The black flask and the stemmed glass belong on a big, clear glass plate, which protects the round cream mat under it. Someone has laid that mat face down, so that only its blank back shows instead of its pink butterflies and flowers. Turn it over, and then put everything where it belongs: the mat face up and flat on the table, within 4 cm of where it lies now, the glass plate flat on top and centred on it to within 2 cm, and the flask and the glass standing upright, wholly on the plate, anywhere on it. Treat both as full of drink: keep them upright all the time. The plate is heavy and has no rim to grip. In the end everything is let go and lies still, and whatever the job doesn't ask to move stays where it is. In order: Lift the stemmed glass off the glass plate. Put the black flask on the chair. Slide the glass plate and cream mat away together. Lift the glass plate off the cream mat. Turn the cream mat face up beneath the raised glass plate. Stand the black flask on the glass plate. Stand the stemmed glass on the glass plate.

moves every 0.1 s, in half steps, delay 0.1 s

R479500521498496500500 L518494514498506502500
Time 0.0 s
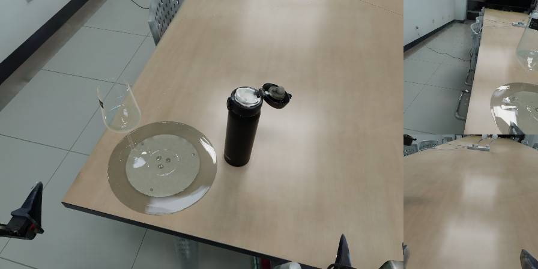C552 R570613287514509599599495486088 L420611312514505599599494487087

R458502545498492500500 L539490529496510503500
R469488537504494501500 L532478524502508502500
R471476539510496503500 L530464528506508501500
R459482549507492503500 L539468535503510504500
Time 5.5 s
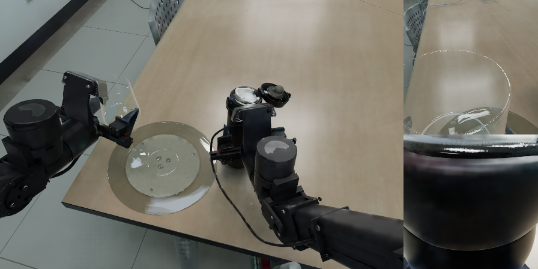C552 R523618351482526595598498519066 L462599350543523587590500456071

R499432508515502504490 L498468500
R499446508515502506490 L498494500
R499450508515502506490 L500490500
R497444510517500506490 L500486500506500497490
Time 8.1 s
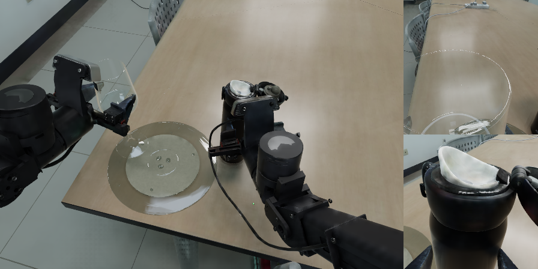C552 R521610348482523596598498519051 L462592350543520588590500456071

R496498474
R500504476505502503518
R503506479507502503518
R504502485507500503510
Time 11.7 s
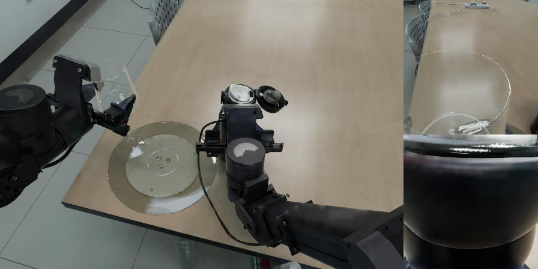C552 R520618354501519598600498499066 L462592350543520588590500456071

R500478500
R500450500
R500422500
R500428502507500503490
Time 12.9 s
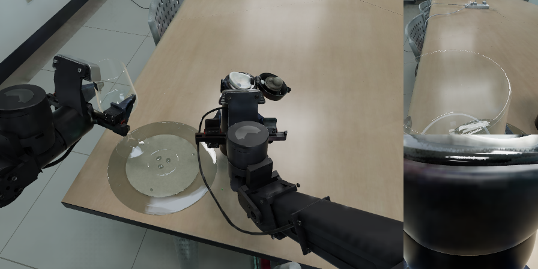C552 R520610354500522598600497500066 L462592350543520588590500456071

hold
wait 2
L517502520500502500490
L532502538
L544502552500504500490
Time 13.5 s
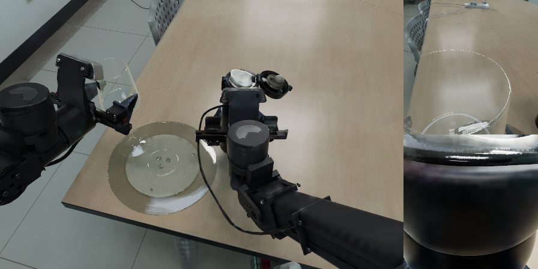C552 R520609354501521598600498500066 L464593353543520588590500456071

L549500558
L542498550
R515500508500502500490 L542500550502502498490
R529502516500504500490 L545500556
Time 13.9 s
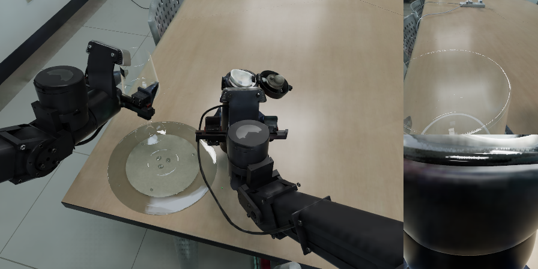C552 R520609354501521598600498500066 L472594363545521587589500454071

R533504519 L542500550500502500490
R540508524498506500490 L544502550
R545514530498506498490 L545504556500504500490
R543516528498504498490 L542508550
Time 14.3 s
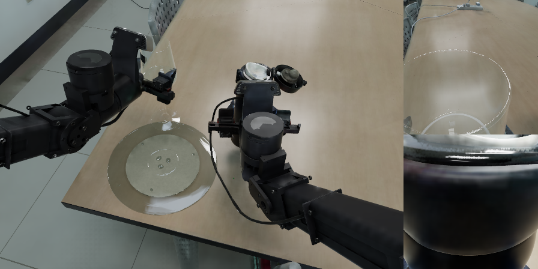C552 R529608359506520598600498494066 L482594375546519587588500453071

R547516530498506498490 L541508549
R551514533498506500490 L548504552498504500490
R547512530498504500490 L543504548
R549514529498506500490 L543510548
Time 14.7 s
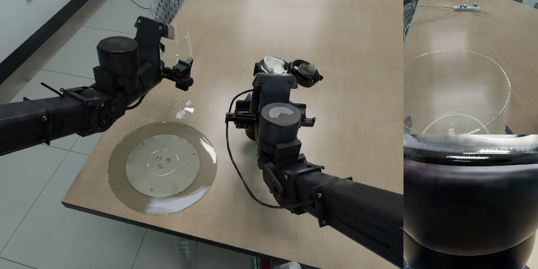C552 R538609364510520597599498490066 L489595384547519586588500452071

R549516531496506501490 L546510550498504500490
R543516528496504499490 L543508546
R527530520 L531522534
R516540512496500501490 L519530521
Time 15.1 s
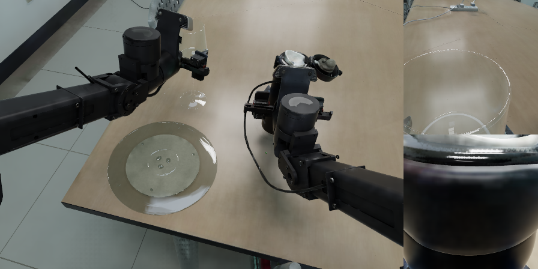C552 R549609370516520597599498484066 L497597393548519585587501451071

R507540509 L516532514
R501526506 L512514510
R498520502 L507504505
R496522501 L502504502
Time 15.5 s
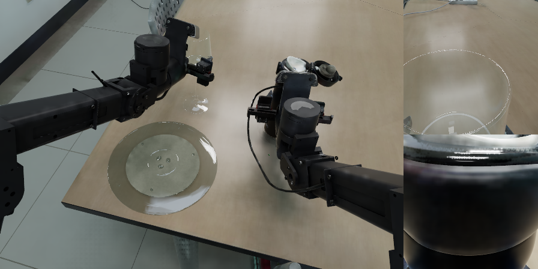C552 R550614371516521596599498484066 L500603395548522585587501450071

R496526499 L500510502
R498530498 L500518502
R498528498 L500520500
R496524499 L502514500
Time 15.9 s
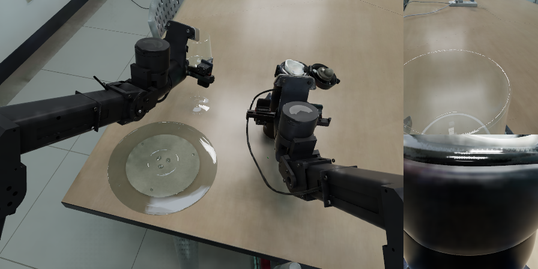C552 R550617372516520597599498484066 L500605395548520585587501450071

R498522498 L502510500
R498522498 L500510500
R498520498 L500510500
R497518496 L500510500
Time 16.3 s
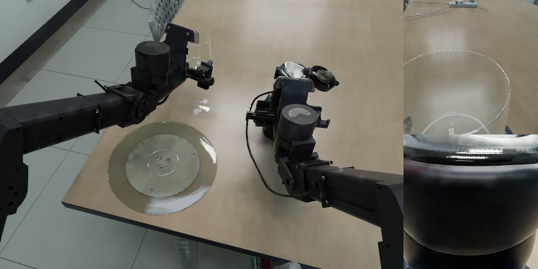C552 R550618372516519597599498484066 L500606395549519585587500450071

R497520496 L500510500
R497520496 L500510500
R497518496 L502510500
R498518498 L502510500
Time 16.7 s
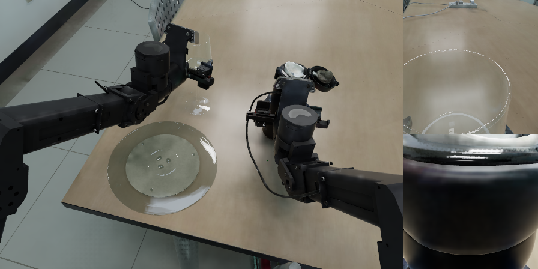C552 R550618372516519597599499484066 L500606395549519585587500451071

R498516498 L500508500
R500516498 L500508500
R500516498 L500508500
R498514498 L502508500
R498514498 L502508500
R500514498 L500506500
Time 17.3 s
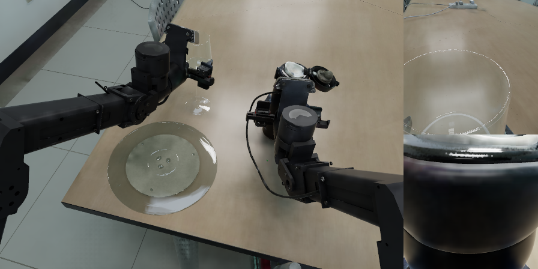C552 R550618372516518597599499484066 L500606396549519585587500451071

R500512498 L500506498
R500512498 L500506498
R500512498 L500506498
R500512498 L500506498
R500510498 L500506500
R500510498 L500506498
R500510498 L500506498
R500510498 L500506500
R500508498 L500504500
R502508498 L500504500
R502508498 L500504500
R500508498 L500504500
R500508498 L500504500
R500506498
R500506498
R502506498
R502506500
R500504500
hold
R500504498
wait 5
R502502500500502498522 L500502500498502502516
R502502500500502498522 L500502500500502502516
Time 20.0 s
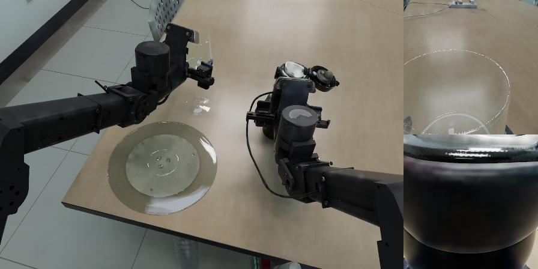C552 R550620371516522596599498484071 L500607396549520585587500450074

R501492504504500499516 L500500500500502500512
R500440514521500503500 L501472504509500495500
R498442512521500503500 L501464504509500495500
R499460508512500502500 L500470502507500495500
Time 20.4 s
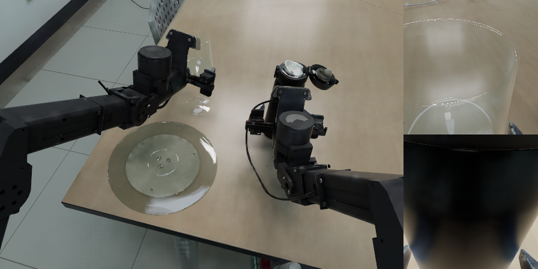C552 R550623371516523596599497484086 L500610395549523584586500449085

R501478504506500501500 L500478502506500497500
R494486473 L484480476
R490490443 L468482448
R489490453 L476484459
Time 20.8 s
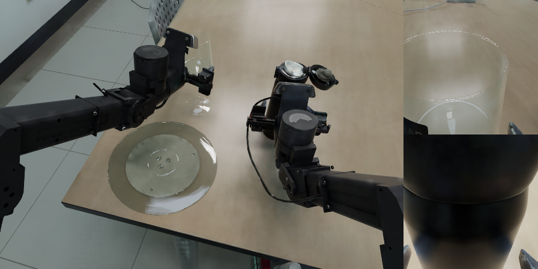C552 R550619366516521596599498484086 L497607390550521584586500449085

R489492451502500498500 L476492461500502500500
R489496437 L469506452
R483494428 L463504443496504503500
R490494457 L477498467
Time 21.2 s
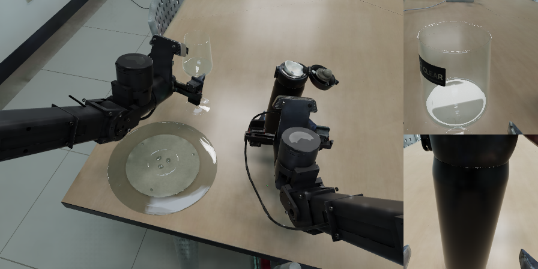C552 R547618356515521597599497485086 L493606382551522583585500448085

R484502458501496490500 L484508484493508507500
R474510445499492480500 L482528486486514512500
R464508436499492476500 L475538483482518515500
R462504437500490474500 L478542485480518515500
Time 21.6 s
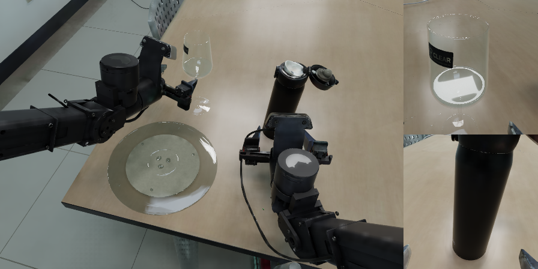C552 R543618346513520597599490489086 L489606379555527579582500443085

R464508435500490474500 L482542486480520515500
R467510438500492474500 L484538488480520515500
R467508438500492474495 L482534488482520515500
R466508436500492472495 L482540486480520515500
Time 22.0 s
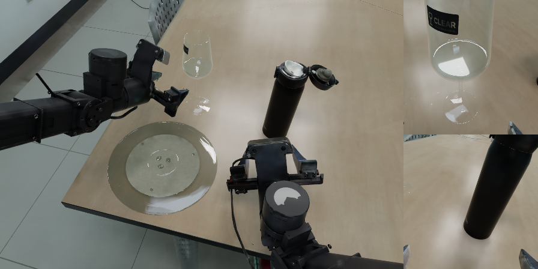C552 R535619332509517598596472496085 L484612377561541568574499433085

R467510438500490474500 L484542486480520515500
R467510438500490474500 L484546486480520515500
R466510436500492472500 L482548486478520515500
R467510438500492474500 L482548486478520515500
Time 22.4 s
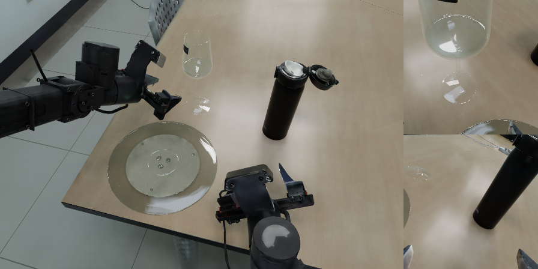C552 R527621320504516599590457504083 L481616375565553555566497425085

R467512440498492472500 L481548483478522515500
R467512438498490470500 L479550481476524516500
R472512449498492474500 L483544482478520513500
R473518455500492470494 L479548479476522516500
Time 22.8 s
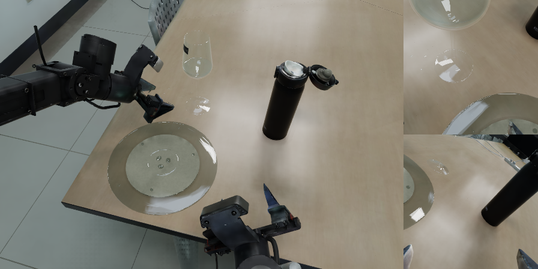C552 R520622309499516599581442510083 L477622374566563541557494418085

R469520452499490464494 L476552477472526518500
R467522456498486460494 L472558474468530519500
R470524462498486458500 L467562470466530519500
R471526470498486458500 L471570468468528519500
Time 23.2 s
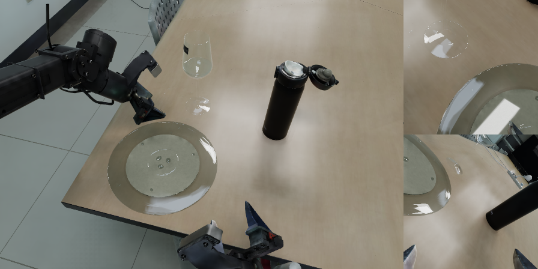C552 R513624301493516598565426517075 L472629373563575521545487412085

R472526474498486458500 L475578467470526517500
R474526477498486458495 L484582474479518509500
R475526481498486458495 L491580479486510504500
R475528483498486458495 L498554488492504501500
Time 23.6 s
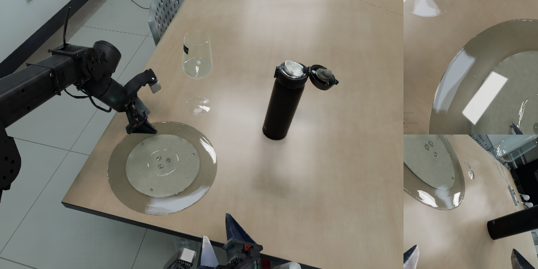C552 R507627297488518598546414522072 L469641370558581506536480409085

R475530483498486456500 L503534492
R475530483498486456500 L503520490
R475530483498486456500 L501516490
R477532483498484456500 L498514488494502501500
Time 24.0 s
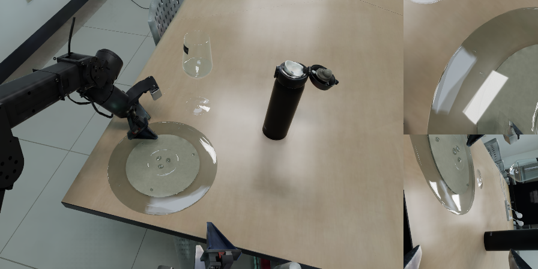C552 R502631294483522596522406525069 L469645371559581506536480409085

R477534481498484456500 L498514486494502501500
R482548486497488464495 L498514486492502501500
R488558490496492474495 L498516486492500501500
R495554493498494484500 L498514486492500501500
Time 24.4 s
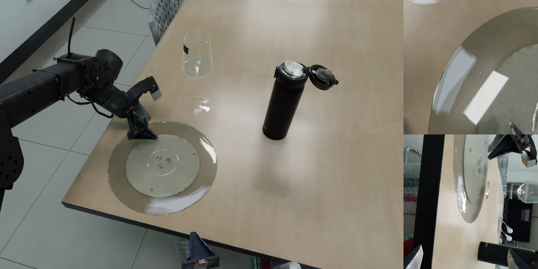C552 R497637291480527594497404527066 L469645371559581506535481408085

R495536495501496492500 L498512488494500501500
R495524505 L497512490494500503500
R496518513 L497512492494500503500
R498516514 L497510492494500503500
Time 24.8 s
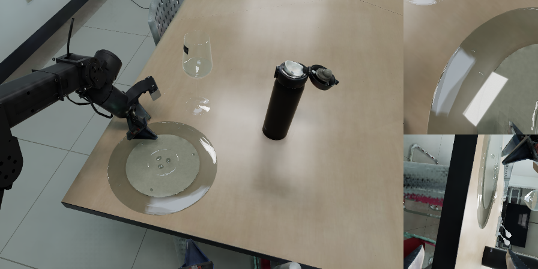C552 R496644291479528594492404527065 L469645371560580505535480408085

R500516512 L497510492
R499518510 L497510494
R499518510 L497510494
R501516510 L497508494
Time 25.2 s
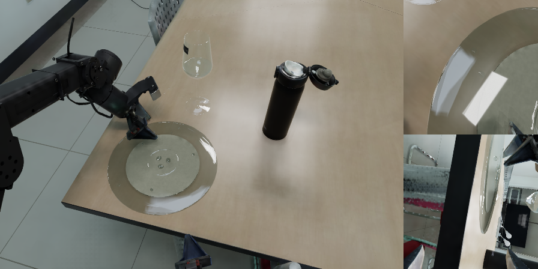C552 R495646294479528594492404527065 L469645371560580505534480408085

R501514508 L497508494
R503512504 L497508494
R504510499 L497508494
R504508497 L497508494
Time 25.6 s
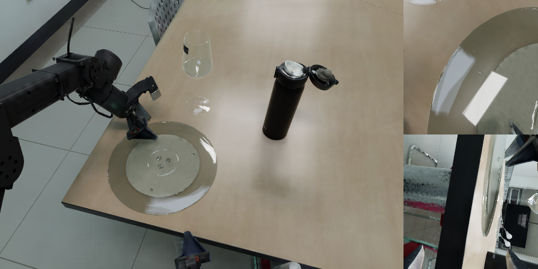C552 R495646296479527594493404526065 L469645371560580505534480408085

R504508497 L497508494
R504510497 L497508494
R504510497 L497508494
R504508497 L497508494
R502504498 L497508494
L497508494
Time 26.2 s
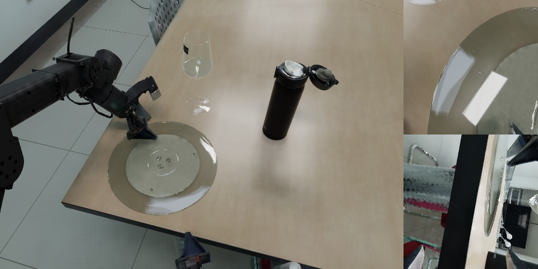C552 R495647296479528594491404527065 L469645371560580505534480408085

L497508494
L497508494
L497508494
L497508494
L497508482
L497506468
L500506460
L506504461
L513504462
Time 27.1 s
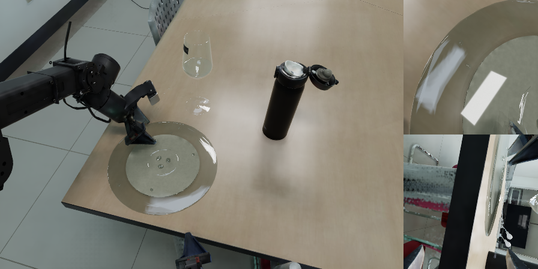C552 R495647295479528594491404527065 L469645366560580505534480408086

L515506461
L518504455494498501500
L522502446490500497500
L528500441487502496500
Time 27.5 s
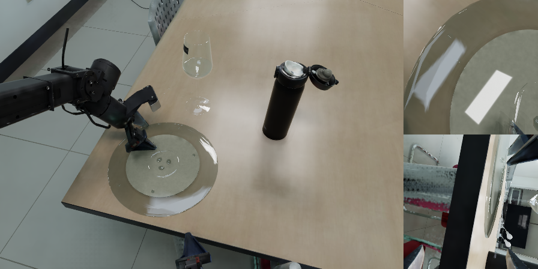C552 R495647295479528594491404527065 L469645363557581510537486408087

L532500441487504496500
L533498439487504494500
L535498436487504492500
L537498434487504492500
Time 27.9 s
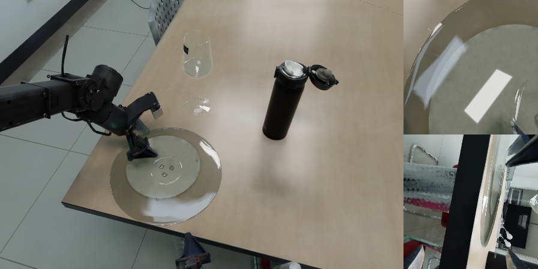C552 R495647295479528594491404527065 L470645357556582511538487409087

L537498436487506492500
L537498438487506492500
L535498438487506492500
L535498436487506492500
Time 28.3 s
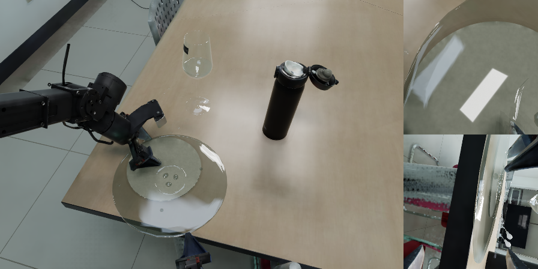C552 R495647295479528594491404527065 L473645351555583511538486409087

L537498436487506492500
L537496436486506490500
L537496434486506490500
L537496434486506490500
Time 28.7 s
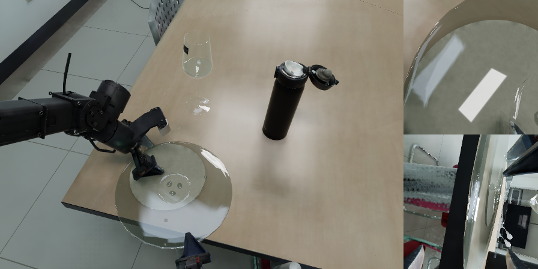C552 R495647295479528594491404527065 L475645345555583511539487409087

L537496434486506490500
L535496436487508492500
L533496439487508492500
L531496447486506490500
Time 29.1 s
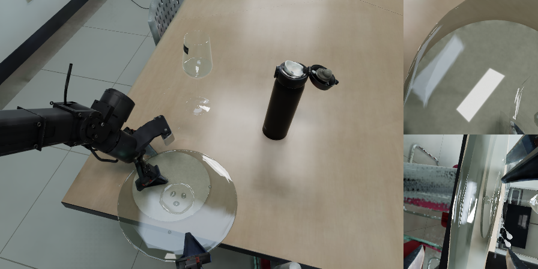C552 R495647295479528594491404527065 L478645339555583511539487409087

L529496449486506490500
L527496450486506490500
L529496447486508490500
L527496452486508490500
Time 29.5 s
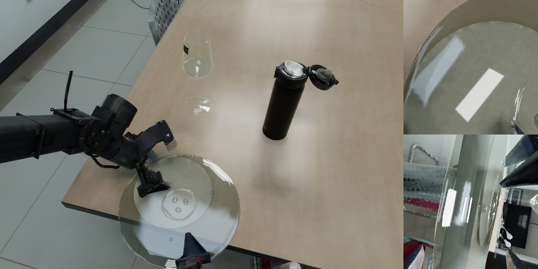C552 R495647295479528594491404527065 L479645336555583512539487409087

L524496460487508492500
L521496465487508492500
L518496471486508490500
L517496477486508490500
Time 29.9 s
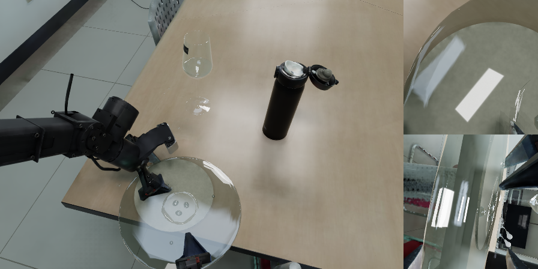C552 R495647295479528594491404527065 L480645335555583512539487409087

L515496480486508490500
L515496480488508490500
L515496480491508491500
L515498480493506491500
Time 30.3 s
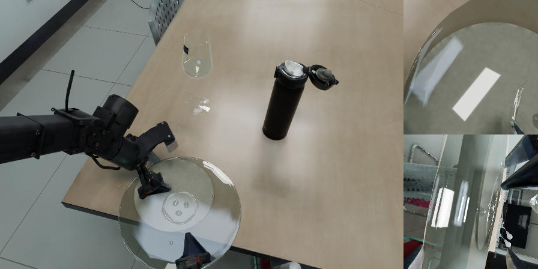C552 R495647295479528594491404527065 L480645335555583509539484409087

L515498480493506491500
L515498480493506491500
L515496480493506491500
L515496480493506491500
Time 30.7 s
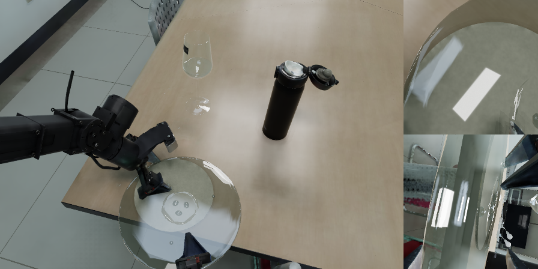C552 R495647295479528594491404527065 L480645335556583509538484409087

L515498480491506493500
L515498480491506493500
L515498480491506493500
L515498480493506491500
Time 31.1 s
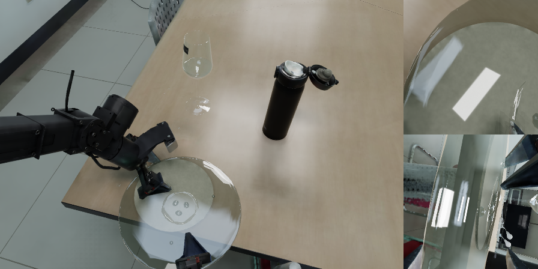C552 R495647295479528594491404527065 L480645335556583509538484409087

L515498480493506491500
L515498480493506491500
L515498480491506493500
L515496480493506493500
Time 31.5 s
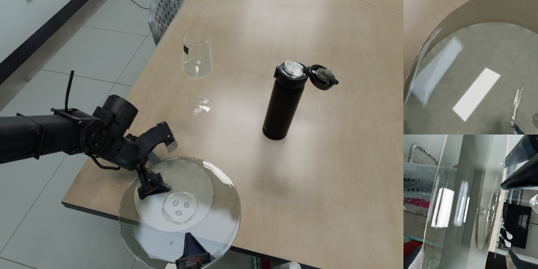C552 R495647295479528594491404527065 L480645335556583509538484409087

R494498503 L511492490493506491500
R489496508 L507486503493506491500
R491496505500500500460 L505458505493506493500
R496498501500500500460 L505434509497504494500
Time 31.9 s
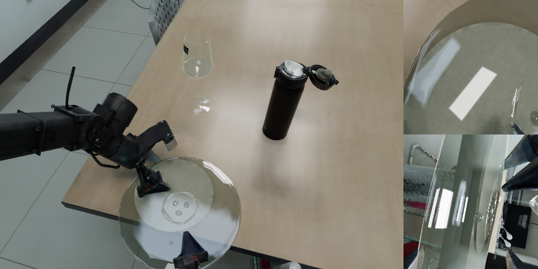C552 R494647296480529594491404527058 L479645335556583505537480409087

R498498500500500500460 L506410513501502492500
R498498502500500500469 L511394521508504489500
R498496502500500500479 L515414522512504486500
R498500500498498498481 L513418522512504488500
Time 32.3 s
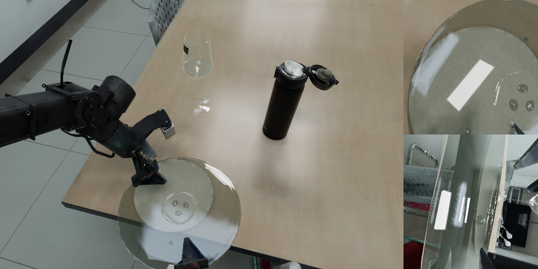C552 R494647296480528594492404527021 L478634334554584500537476410087

R498502500498498498481 L510408525510502488500
R498502500500498498481 L512420525512502488500
L511422521512502488500
L511414523510504488500
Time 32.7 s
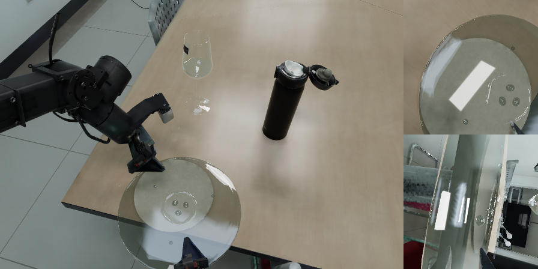C552 R494647296480528594492404527020 L478625335554584499538475411087

R500482502 L511426523512504488500
R500464502 L511456517510504488500
R499448504 L512472512510502488500
R497444507500500498484 L514470516512502488500
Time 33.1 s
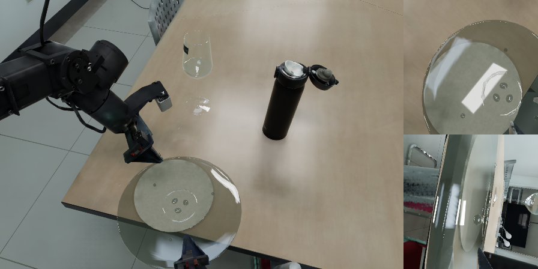C552 R494642297480528594492404527015 L478620336554584499537476410087

R499444506498500498488 L515468518512502488500
R499446504497500496491 L515466520512502488500
R498458502502500500491 L512472514510502488500
R498456502505502503492 L507482509507502493500
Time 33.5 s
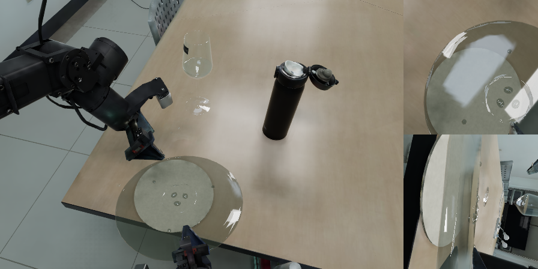C552 R494633298480531593489405529009 L479618338556583501536477410087

R498454500 L503490504
R498448500505502505493 L500496502
R496454501505502505494
R494454503505502507494
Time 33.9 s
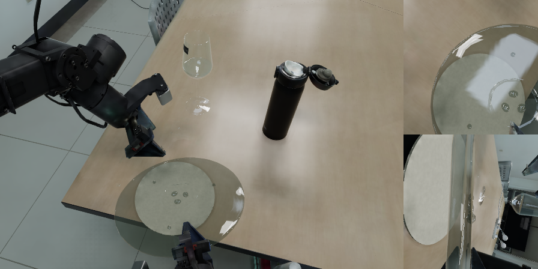C552 R494628298480533592487406531008 L479616338558581503535478409087

R494454503507504509494
R494452503508504511494
R495450505510504511494
R493448505510504513494
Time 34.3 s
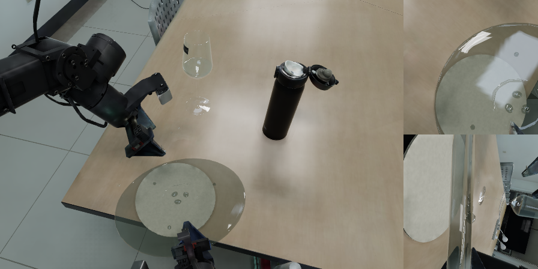C552 R495626298480535591484407532008 L479616338558581503535478409087

R493444507512506514494
R491446507512506514494
R491448509513506516494
R491450509513506516494
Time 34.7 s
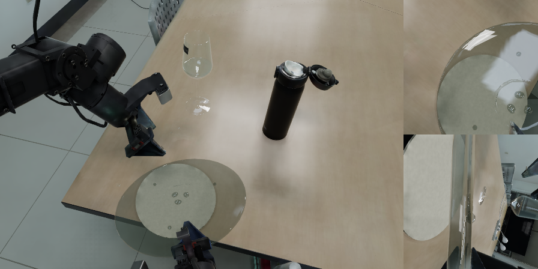C552 R495626297480536591482407533008 L479616339558581503535478409087

R491450509513506516494
R491450509515506518494
R493452509515506518494
R493452509513508518494
